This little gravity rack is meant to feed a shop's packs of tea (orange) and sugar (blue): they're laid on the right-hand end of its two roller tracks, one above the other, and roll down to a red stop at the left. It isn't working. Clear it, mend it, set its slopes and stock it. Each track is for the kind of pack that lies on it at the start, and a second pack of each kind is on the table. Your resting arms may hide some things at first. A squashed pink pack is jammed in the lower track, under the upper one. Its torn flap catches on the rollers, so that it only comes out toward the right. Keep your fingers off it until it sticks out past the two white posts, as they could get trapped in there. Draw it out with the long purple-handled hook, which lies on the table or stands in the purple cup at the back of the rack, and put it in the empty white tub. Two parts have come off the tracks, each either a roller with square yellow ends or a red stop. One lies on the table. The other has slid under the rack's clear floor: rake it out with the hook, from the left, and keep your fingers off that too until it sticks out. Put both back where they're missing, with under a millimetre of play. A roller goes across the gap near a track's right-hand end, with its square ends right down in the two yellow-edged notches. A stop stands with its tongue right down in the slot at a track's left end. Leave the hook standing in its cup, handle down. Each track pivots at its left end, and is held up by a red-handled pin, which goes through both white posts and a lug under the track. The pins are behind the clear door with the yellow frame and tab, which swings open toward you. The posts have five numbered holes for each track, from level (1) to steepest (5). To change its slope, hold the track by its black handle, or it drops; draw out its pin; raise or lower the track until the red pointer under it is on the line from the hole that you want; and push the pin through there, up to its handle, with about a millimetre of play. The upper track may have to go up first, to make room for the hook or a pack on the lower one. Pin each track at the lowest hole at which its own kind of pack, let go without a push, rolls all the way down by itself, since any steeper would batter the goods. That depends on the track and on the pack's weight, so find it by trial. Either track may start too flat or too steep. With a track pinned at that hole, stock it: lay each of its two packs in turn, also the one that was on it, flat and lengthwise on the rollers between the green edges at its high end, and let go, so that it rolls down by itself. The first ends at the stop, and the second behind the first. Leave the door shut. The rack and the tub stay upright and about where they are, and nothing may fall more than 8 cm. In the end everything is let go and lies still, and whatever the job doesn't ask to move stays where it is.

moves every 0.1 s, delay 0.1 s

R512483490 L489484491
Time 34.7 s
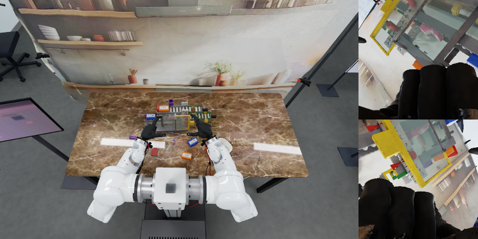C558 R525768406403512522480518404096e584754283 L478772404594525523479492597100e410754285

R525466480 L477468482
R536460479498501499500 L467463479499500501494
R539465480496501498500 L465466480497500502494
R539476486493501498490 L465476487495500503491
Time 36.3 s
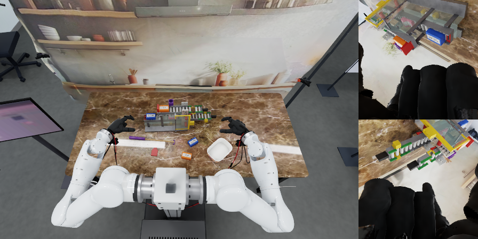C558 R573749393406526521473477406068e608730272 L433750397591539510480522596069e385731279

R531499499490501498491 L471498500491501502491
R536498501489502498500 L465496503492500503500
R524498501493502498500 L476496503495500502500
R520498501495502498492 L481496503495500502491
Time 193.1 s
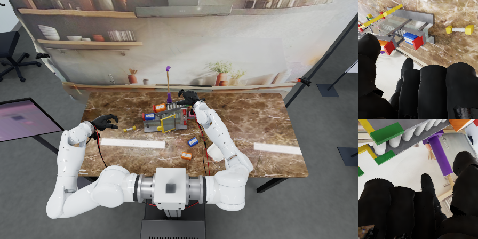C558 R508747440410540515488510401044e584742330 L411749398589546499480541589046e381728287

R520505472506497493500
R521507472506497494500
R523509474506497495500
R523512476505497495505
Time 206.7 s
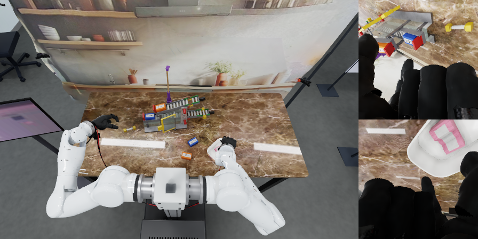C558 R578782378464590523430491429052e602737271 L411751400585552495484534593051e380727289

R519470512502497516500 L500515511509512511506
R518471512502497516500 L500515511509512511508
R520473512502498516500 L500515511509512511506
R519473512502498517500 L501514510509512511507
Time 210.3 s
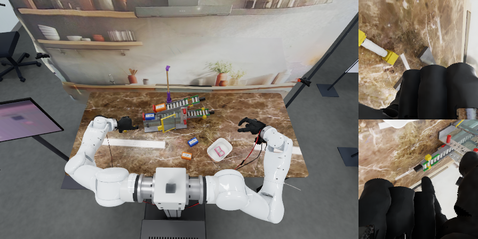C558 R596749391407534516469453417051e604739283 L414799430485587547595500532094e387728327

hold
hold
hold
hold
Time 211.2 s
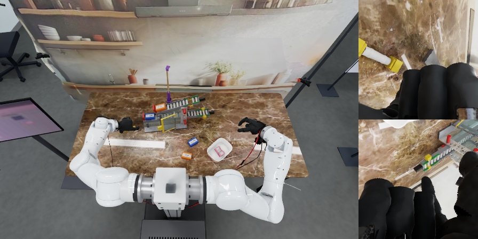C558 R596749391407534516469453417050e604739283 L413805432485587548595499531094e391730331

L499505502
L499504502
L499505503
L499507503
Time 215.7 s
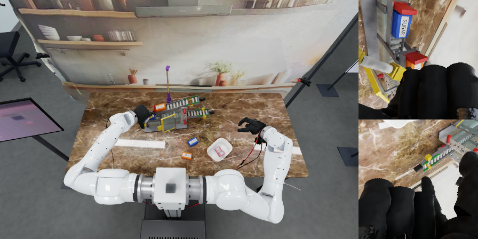C558 R596749391407534516469453417050e604739283 L453754419494597522551484584087e390735319

L538479512498491496500
L525485508500495497500
L524488509500495497500
L527490512498491497500
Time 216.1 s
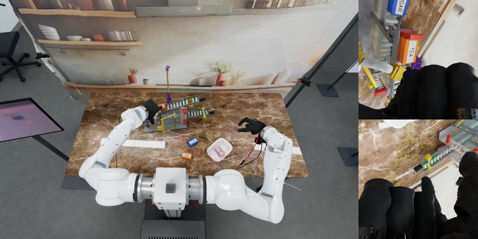C558 R596749391407534516469453417050e604739283 L464749423494598519541485590087e401740330

L537487515497490496500
L523490510499494498500
L524492511499495498500
L527494515498491498500
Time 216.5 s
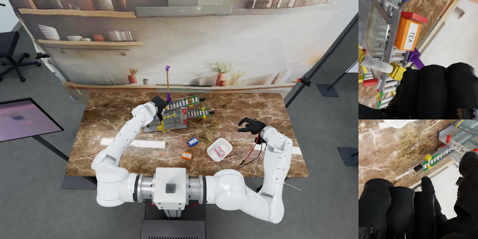C558 R596749391407534516469453417050e604739283 L474747427495599515529487595087e413742339

L536493516497491497500
L523494510498495498500
L522496512499495498500
L526498517498491498500
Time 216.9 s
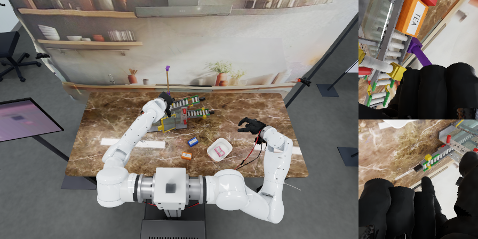C558 R596749391407534516469453417050e604739283 L485746432495599511518490598087e425741347

L535498517497491498500
L522497511498495499500
L522499512498495499500
L526501517497491498500
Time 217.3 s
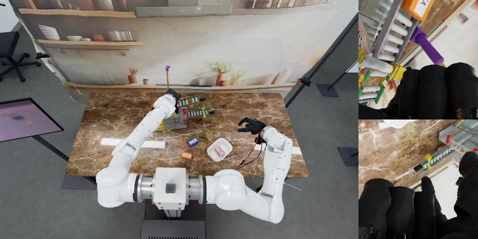C558 R596749391407534516469453417050e604739283 L495746437496600507507493599087e437737352

L532501516497492498500
L520499511498495499500
L516500510499495499500
L515501511499495499500
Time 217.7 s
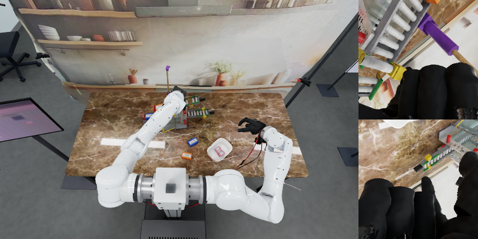C558 R596749391407534516469453417050e604739283 L504747442497600504497496600087e448733356

L516501509499496499500
L512500508499496499500
L511500506499497499500
L509499505
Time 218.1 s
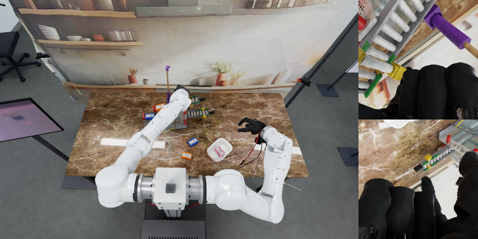C558 R596749391407534516469453417050e604739283 L509748445497600502492498600087e454729357

L508499505500498499500
L507499505
L507499504499498499500
L507499504
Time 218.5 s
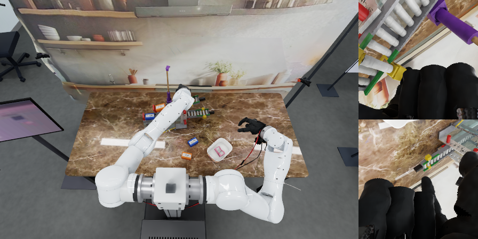C558 R596749391407534516469453417050e604739283 L512749447497600501490499599087e458727358

L505498503
L502497502
L501497501
L501497501
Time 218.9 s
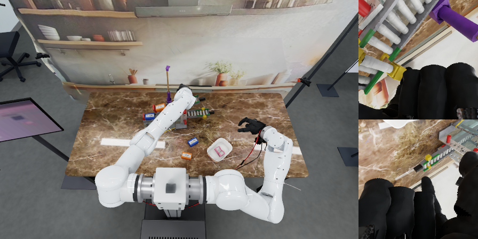C558 R596749391407534516469453417050e604739283 L513749447497600501489499599087e459726358

L501497500
L501498500
L501498500
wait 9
L502501501501500501500
L503501503502501502500
L502501502
hold
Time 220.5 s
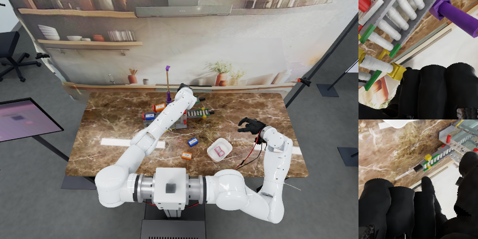C558 R596749391407534516469453417050e604739283 L514748448497600502490497599087e460725358

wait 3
L500503501
L500506501
L501507500
L502507500
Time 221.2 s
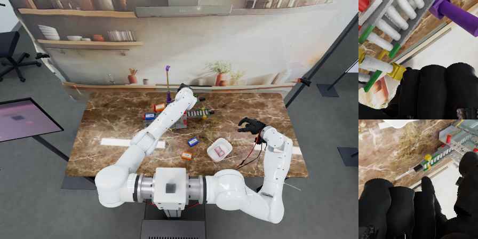C558 R596749391407534516469453417050e604739283 L514750448496600503490497599087e460725358

L501505500
L500503499
L500502499
hold
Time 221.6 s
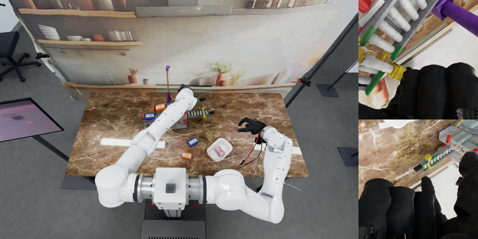C558 R596749391407534516469453417050e604739283 L515751448496600503490497599087e460726358

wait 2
L498501500
L496501499
L497501500499500503500
L499500500498500506500
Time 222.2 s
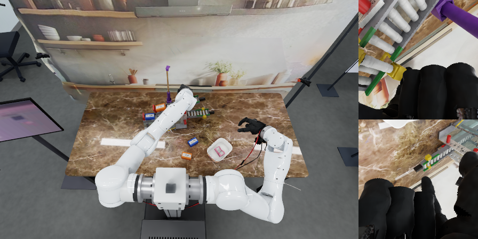C558 R596749391407534516469453417050e604739283 L514751448495600502490497599087e460725358

L500498500498500507500
L500498500499500507500
L500499500499500507500
L501499500499500507500
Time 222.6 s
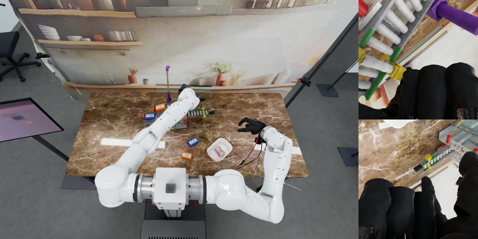C558 R596749391407534516469453417050e604739283 L514750448485599501490497600087e463721359

L501499501498500507500e506484505
L501499501498500508500e507483505
L499498501500500505500
hold
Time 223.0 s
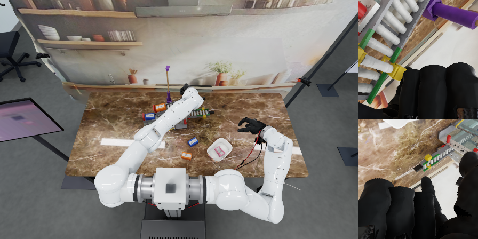C558 R596749391407534516469453417050e604739283 L515750448477597500491498600087e466717360

hold
hold
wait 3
L501503500500499502500
L502505499
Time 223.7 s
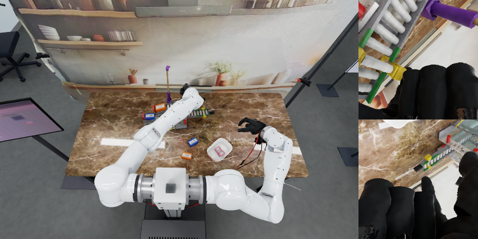C558 R596749391407534516469453417050e604739283 L515750448476597500490497600087e466717360

L503507499
L503507500499500501500
L503507500
L502506500
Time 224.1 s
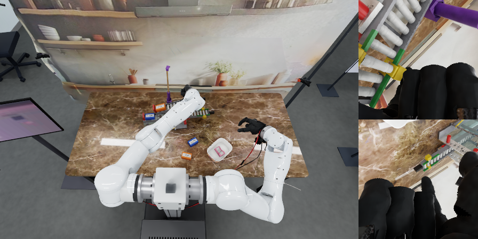C558 R596749391407534516469453417050e604739283 L516753448474597500490498599087e468716359

L502506500
L502507500
L502505500e498497502
L501502500e497496503
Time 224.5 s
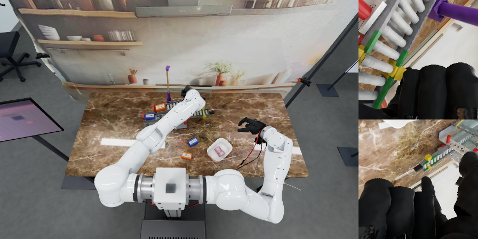C558 R596749391407534516469453417050e604739283 L517755448475597499490498599086e469716359

hold
hold
hold
L500501500500500500514
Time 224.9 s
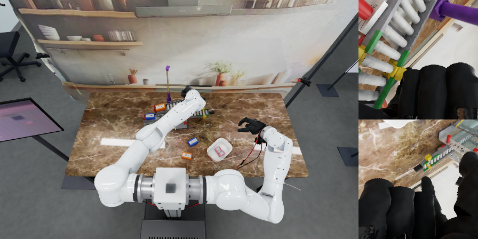C558 R596749391407534516469453417050e604739283 L516755448474597499490498600086e469715360

L500501500500500500511
hold
hold
hold
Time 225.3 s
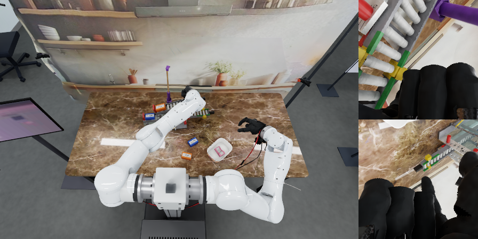C558 R596749391407534516469453417050e604739283 L516755448474597500490498600095e469714360

hold
L504487500
L507473500
L511464501
L511463501
L507477501
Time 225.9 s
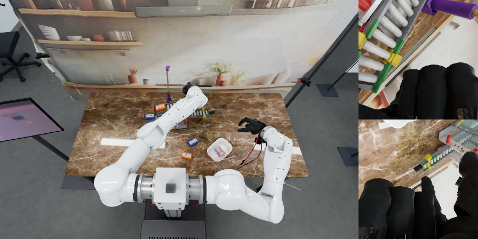C558 R596749391407534516469453417050e604739283 L519744448474597499490498599095e471710360

L504490501
L501499500
L501499499
L502498499
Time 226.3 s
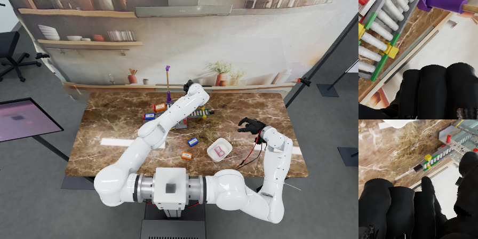C558 R596749391407534516469453417050e604739283 L520742448474597499490498599095e471708361

hold
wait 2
L488503493500503496500
L474506487500507492500
L465511485499507490500
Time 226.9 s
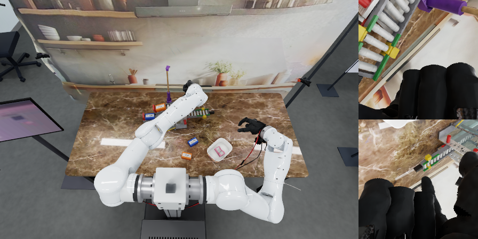C558 R596749391407534516469453417050e604739283 L517742447478598500493498600095e466712361

L468510483500506490495
L469507482500506490495
L468508482500506489495
L467506483500504489493
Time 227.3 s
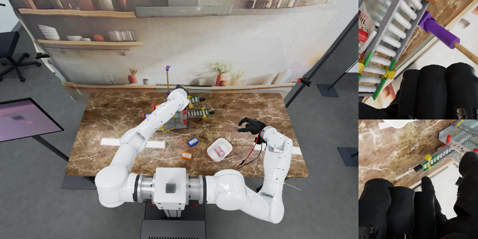C558 R596749391407534516469453417050e604739283 L502746440494600500504500600089e442729358

L466505482500502489495
L467504482500502489500
L466504482500501489495
L466503483501500489495
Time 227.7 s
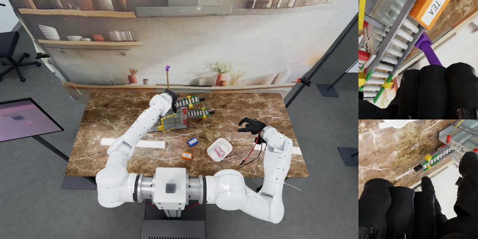C558 R596749391407534516469453417050e604739283 L489748433511599499507500600080e426737350

L466502483501500489500
L465503482500498490495
L465503482500497490495
L466503483501497489500
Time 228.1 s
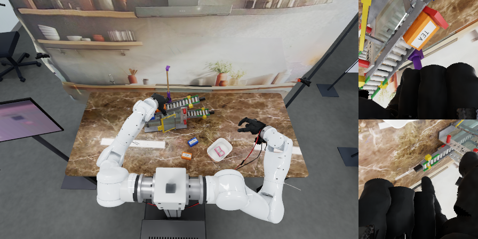C558 R596749391407534516469453417050e604738283 L475748427527596499506499600073e413743338

L465503484501496489493e472506464
L464504484500495490495e474504463
L463505485500494491500
L464509489500492492490
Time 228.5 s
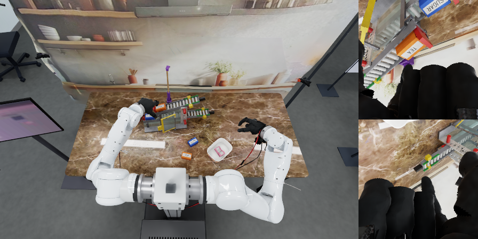C558 R596749391407534516469453417050e604738283 L462749421542591502500499600066e403745325

L464514493500491494489
L466515494500492495500
L473521503499494500500
L480527512498495505500
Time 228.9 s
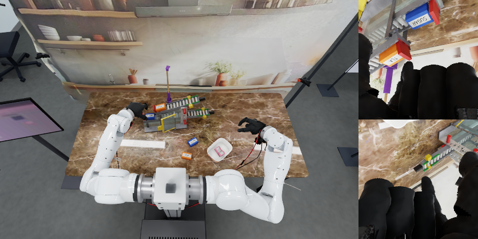C558 R596749391407534516469453417050e604738283 L448755421546588507488499599056e399746316

L485529515498496507500
L493527518498498509500
L498527521498500510500
L502524520498501509500
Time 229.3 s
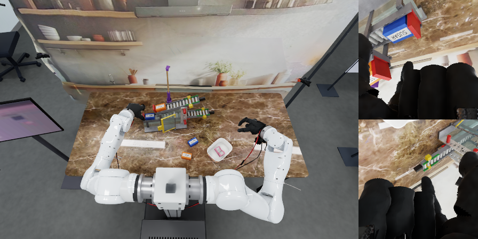C558 R596749391407534516469453417050e604738283 L444765427536593506485499599056e400746318

L501516514499501506500
L502512512499502505500
L502512512499501506500
L503511511499501505500
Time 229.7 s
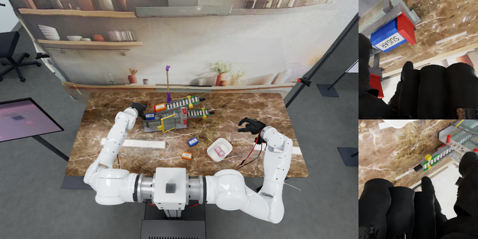C558 R596749391407534516469453417050e604738283 L444773434525597504486500599056e403746324

L503508509499501504500
L501506507499501504500
L502505506500501503500
L502505506500501503500
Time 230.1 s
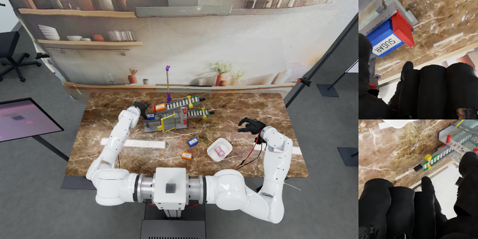C558 R596749391407534516469453417050e604738283 L445776436520598503487500599056e405745327

L502505505
L502505505499501502500
L501504505
L501501503
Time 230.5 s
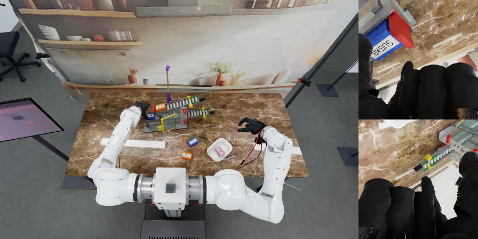C558 R596749391407534516469453417050e604738283 L445779438517598501488501599056e406745329

hold
hold
hold
L502507501
L503515501
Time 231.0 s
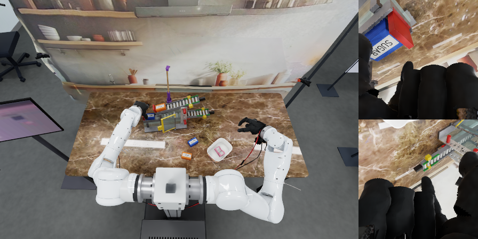C558 R596749391407534516469453417050e604738283 L446779439517598502488500599056e407745329

L502519499500500501500
L501517498
L502514498
L501509499
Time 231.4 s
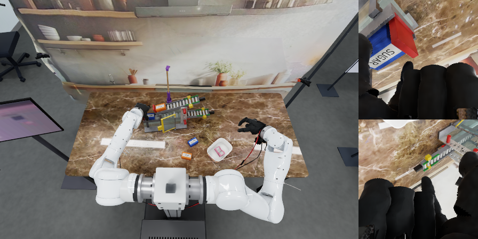C558 R596749391407534516469453417050e604738283 L446785439516599502489499599056e408746329

L501507499
L501508500
L501509499
L501509499
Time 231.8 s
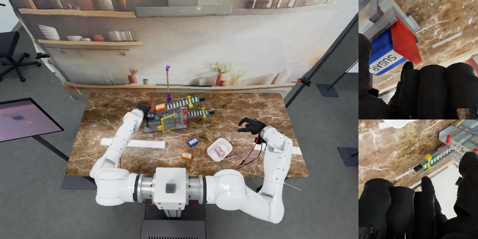C558 R596749391407534516469453417050e604738283 L447787439516599502489499599056e408747329

L501509499
L501507499
L500504499499500500495
L500501499499500500495
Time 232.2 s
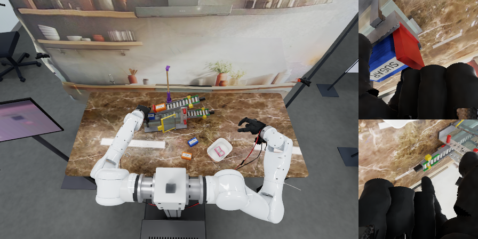C558 R596749391407534516469453417050e604738283 L447790439516599502489500599054e409747328

L500501500500500500489
L501500500500500500489
L500500500500500500489
L500500500500500500489
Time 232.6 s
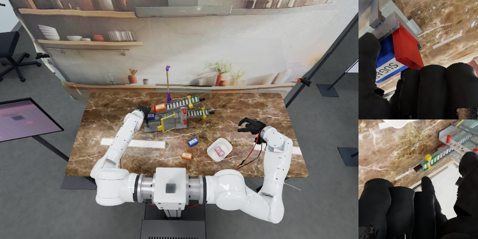C558 R596749391407534516469453417050e604738283 L447790439516599502489500599045e409747329

L500500500500500500495
L500501499500500500495
L500501499500500500495
L500500500500500500505
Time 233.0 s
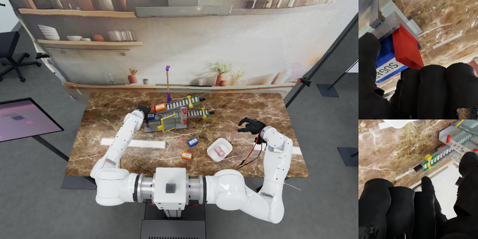C558 R596749391407534516469453417050e604738283 L447790439516599502489500599045e409747328

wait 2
L500486497
L500472495500501499500
L498465477503505496489
L496465459505507494495
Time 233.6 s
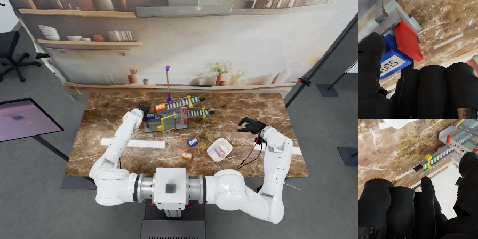C558 R596749391407534516469453417050e604738283 L447783436518598501490500600039e406746327

L494476456504506495495
L497483462503506495495
L498485465503506495505
L497489477502504497500
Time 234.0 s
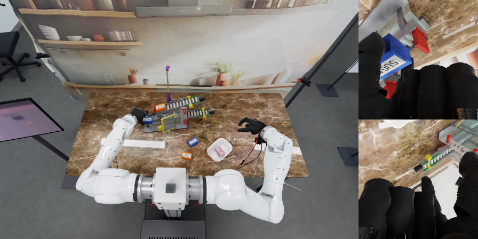C558 R596749391407534516469453417050e604738283 L445773421527596504499496600039e395744313

L498489476501504497500
L500486471502505496500
L499484467503505496500
L499490476502504497500
